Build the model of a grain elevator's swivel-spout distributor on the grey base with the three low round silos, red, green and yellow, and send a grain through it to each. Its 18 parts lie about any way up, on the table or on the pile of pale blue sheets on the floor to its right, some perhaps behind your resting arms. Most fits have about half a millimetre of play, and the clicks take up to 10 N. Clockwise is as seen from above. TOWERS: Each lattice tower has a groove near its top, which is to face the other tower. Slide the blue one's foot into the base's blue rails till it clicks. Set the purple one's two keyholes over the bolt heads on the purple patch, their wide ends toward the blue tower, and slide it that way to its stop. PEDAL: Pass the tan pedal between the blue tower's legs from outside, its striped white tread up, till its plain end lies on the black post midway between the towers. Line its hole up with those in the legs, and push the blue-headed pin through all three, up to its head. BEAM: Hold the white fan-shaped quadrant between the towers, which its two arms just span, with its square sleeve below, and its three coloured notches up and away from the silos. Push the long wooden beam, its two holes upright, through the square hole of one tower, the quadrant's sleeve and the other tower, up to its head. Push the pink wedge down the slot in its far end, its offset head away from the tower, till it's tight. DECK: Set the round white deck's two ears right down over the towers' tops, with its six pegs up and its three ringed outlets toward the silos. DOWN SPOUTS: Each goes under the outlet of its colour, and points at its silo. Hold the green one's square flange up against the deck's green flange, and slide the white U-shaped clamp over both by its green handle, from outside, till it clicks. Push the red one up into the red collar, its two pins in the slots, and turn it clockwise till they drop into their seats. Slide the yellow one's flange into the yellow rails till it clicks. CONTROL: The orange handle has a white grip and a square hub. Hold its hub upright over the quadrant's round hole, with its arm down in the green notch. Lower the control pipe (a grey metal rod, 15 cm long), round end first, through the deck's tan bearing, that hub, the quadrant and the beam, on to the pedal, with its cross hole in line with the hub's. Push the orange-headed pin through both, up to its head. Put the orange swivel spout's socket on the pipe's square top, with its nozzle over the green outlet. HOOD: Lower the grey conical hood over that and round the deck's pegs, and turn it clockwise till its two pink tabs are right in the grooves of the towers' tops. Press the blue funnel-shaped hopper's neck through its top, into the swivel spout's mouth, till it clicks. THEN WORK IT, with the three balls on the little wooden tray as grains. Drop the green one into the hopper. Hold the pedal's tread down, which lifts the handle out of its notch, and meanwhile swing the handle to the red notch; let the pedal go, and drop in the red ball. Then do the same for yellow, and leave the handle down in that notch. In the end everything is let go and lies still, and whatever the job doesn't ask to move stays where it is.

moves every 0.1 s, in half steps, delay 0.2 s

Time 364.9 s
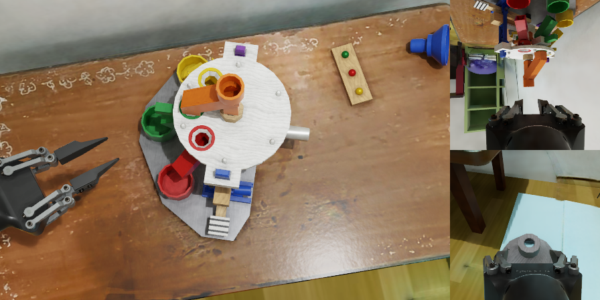C577 R639749246473571565592499539075e635612174 L463649285585514551449500586027e359601175

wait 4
R493524516
R489540529
R486538533
R493526530
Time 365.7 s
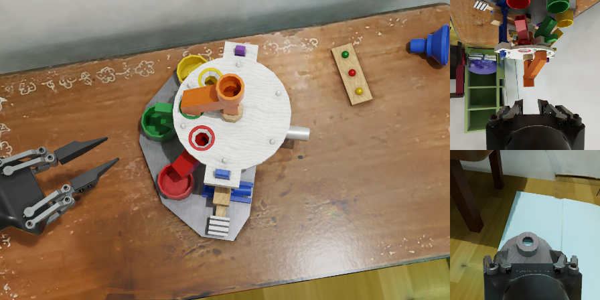C577 R639752247474571565593499538075e634614174 L463649285585514551449500586027e359601175

R495522526
R493518524
R495514518
R495510516
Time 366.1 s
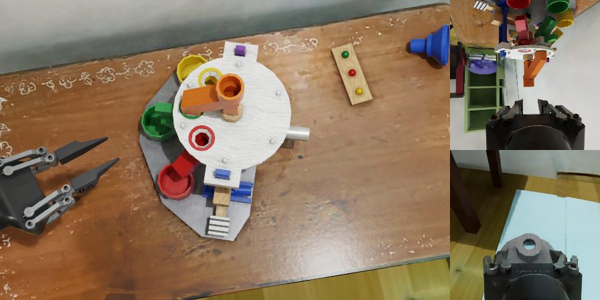C577 R637758252474571565593499538075e632622176 L463649285585514551449500586027e359601175

R495510514e494518494
R495510514e494518492
R498510510
R498510508
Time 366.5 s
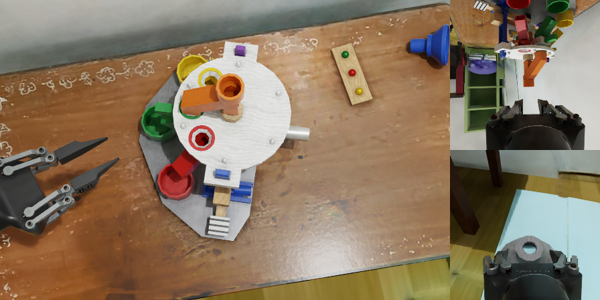C577 R635761255474571566593499538075e631625176 L463649285585514551449500586027e359601175

R498508506
R498502506500500502460
R498500504500500502460
R500498504500500500460
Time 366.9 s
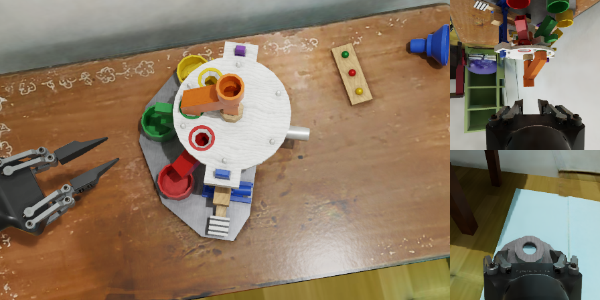C577 R635763256474571565593500538070e630628176 L463649285585514551449500586027e359601175

R500498502500498500460
R500498502500498500460
R500498502500500500460
hold
